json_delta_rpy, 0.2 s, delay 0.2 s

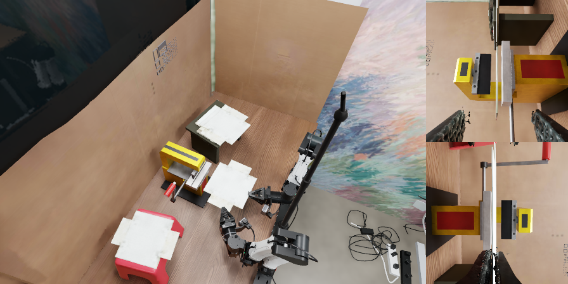R 192 9 195, 94 33 1, -1 0 100, 2. L 270 146 191, 63 -78 -1, -2 -1 -100, 55. Camera 106 617 1367, 26 -55 -79, -90 -43 0

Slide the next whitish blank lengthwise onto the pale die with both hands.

{"right": {"position": {"x": -0.1, "y": -0.9, "z": 0.2}, "rotation": {"roll": 0.1, "pitch": -0.1, "yaw": -0.3}, "grip": 0.00}, "left": {"position": {"x": 1.5, "y": -6.1, "z": 0.2}, "rotation": {"roll": 0.1, "pitch": -0.3, "yaw": -0.7}, "grip": 0.00}}
